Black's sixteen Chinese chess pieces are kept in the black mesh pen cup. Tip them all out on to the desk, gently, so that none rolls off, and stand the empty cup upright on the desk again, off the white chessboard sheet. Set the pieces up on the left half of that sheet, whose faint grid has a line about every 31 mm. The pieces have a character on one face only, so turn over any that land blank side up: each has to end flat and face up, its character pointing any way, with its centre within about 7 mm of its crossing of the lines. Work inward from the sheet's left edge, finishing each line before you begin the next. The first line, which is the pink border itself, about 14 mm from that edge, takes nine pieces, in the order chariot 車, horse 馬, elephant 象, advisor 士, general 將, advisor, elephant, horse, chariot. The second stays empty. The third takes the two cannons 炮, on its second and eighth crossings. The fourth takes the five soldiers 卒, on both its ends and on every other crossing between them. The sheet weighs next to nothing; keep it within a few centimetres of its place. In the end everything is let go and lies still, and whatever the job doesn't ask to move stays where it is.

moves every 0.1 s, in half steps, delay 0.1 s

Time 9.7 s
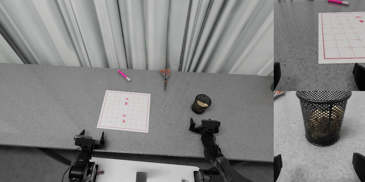C556 R594717348505539592600502493100 L440718329508534594599508489100

R517458543518504497500
R510454533518502497500
R506450528518502497500
R501448524518500497500
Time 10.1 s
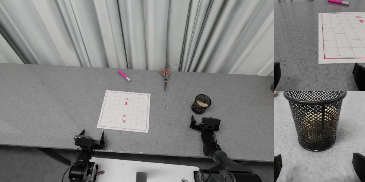C556 R596719351508539592600502490100 L440718329508534594599508489100

R501448524518500497500
R501450524518500497500
R499450524518498497500
R499458518514498497500
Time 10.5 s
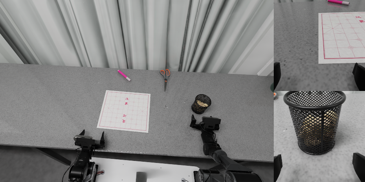C556 R597717353509536593600501490100 L440718329508534594599508489100

R499474510508500500500
R500484504
R500490500
R500494500
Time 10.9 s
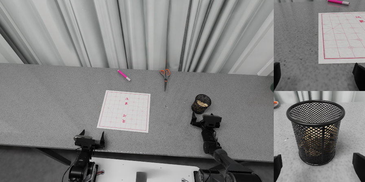C556 R597713354509532594600501490100 L440718329508534594599508489100

hold
hold
hold
hold
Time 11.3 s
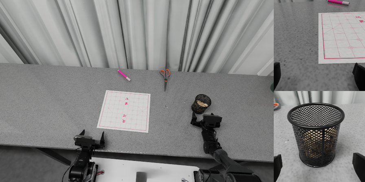C556 R597712355509532594600501490100 L440718329508534594599508489100

hold
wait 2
R500500508502500500500
R502500530506500500500
R505502556510500499500
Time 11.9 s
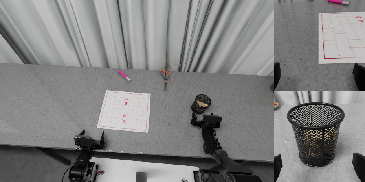C556 R597713355509532594600501490100 L440718329508534594599508489100

R507506578516500499500
R505512584518500499500
R504514574518498499500
R501510552514498499500
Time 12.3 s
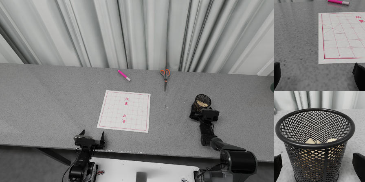C556 R598715367510526596599500490100 L440718329508534594599508489100

R498502526510498501500
R499496510508498502500
R498494504506498502500
R498492502
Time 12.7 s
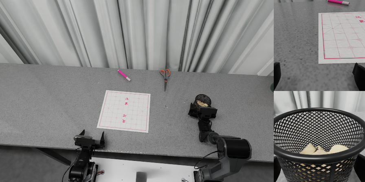C556 R598717372510523597600500490100 L440718329508534594599508489100

R500492500
R500492500
R500492500
hold
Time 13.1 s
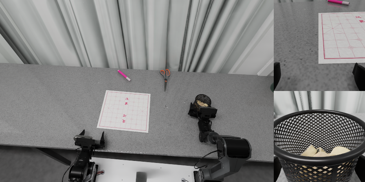C556 R598716372509521597600501491100 L440718329508534594599508489100

hold
R502498500500500500461
R500500500500500500461
R500500500500500500475
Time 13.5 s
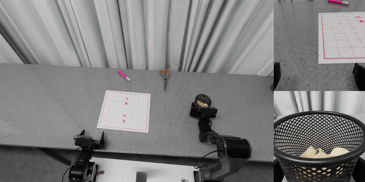C556 R598716372509521597600501491085 L440718329508534594599508489100

R500500500500500500477
R500500500500500500477
R500500500500500500477
R500464500
R500430500
R500436500
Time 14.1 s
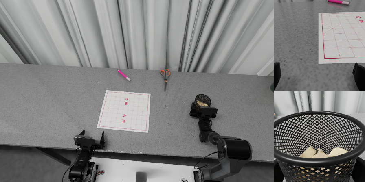C556 R598715372509522597600501491084 L440718329508534594599508489100

R500458502
R500482502
R500488502
R500484502
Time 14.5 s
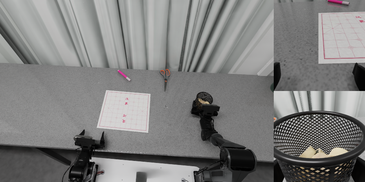C556 R598710372508523597600502491084 L440718329508534594599508489100

R500484502
R500486502
R500492502
R500496502
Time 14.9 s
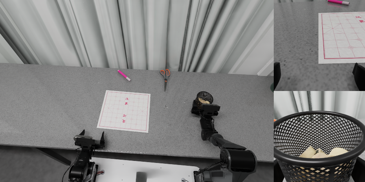C556 R598708372508522597600502491084 L440718329508534594599508489100

hold
hold
hold
hold
